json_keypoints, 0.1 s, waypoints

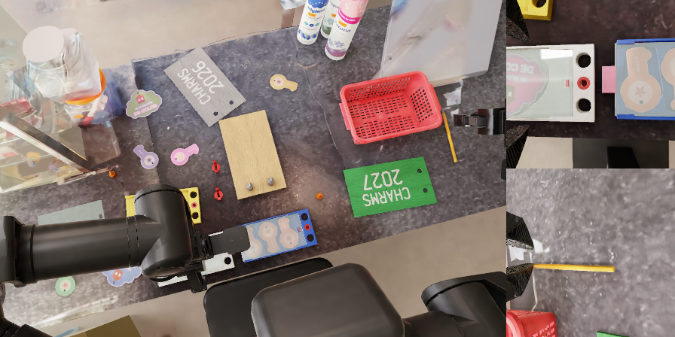R 389 -540 52, 40 -6 -91, 15 99 0, 19. L 226 174 5, 0 0 -100, -100 1 0, 94. Camera 166 54 931, 25 -6 -97, -25 -97 0
{"right": {"points": [341.3, -532.8, 161.9, 386.4, -559.7, 52.2, 392.2, -521.3, 52.1]}, "left": {"points": [226.6, 174.4, 124.7, 169.5, 174.6, 4.7, 283.4, 173.8, 4.6]}}

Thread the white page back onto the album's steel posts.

{"right": {"points": [342.0, -532.7, 162.1, 386.8, -559.9, 52.4, 392.8, -522.2, 52.2]}, "left": {"points": [227.5, 173.5, 116.7, 169.2, 174.9, -2.8, 283.7, 173.5, -3.9]}}
